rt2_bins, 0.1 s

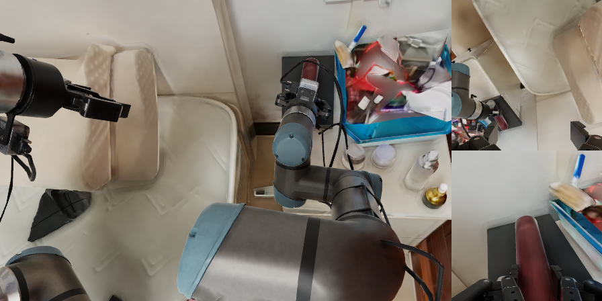R 752 119 542, 78 25 -58, 18 -97 -17, 43. L 376 304 910, 49 -2 -87, 1 100 -2, 87. Camera 218 -119 1356, 32 38 -87, 50 -85 -19

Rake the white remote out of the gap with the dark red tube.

0 128 128 129 128 128 128 249 128 128 128 128 128 128 1
